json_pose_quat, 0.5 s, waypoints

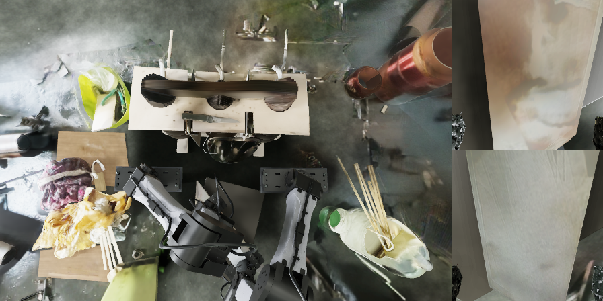R -305 -87 240, 1 -6 -100, 64 -77 5, 94. L -116 54 238, -5 0 -100, -63 77 3, 93. Camera -2 -11 1192, 13 0 -99, 1 -100 0
{"right": {"position": [-0.305, -0.087, 0.240], "rotation": [0.029, 0.941, 0.338, -0.008], "gripper": 0.094}, "left": {"position": [-0.116, 0.054, 0.238], "rotation": [0.023, 0.337, -0.941, -0.009], "gripper": 0.093}}

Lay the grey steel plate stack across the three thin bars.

{"right": {"position": [-0.309, -0.091, 0.230], "rotation": [0.032, 0.940, 0.338, -0.013]}, "left": {"position": [-0.129, 0.050, 0.230], "rotation": [0.023, 0.329, -0.944, -0.013], "gripper": 0.094}}
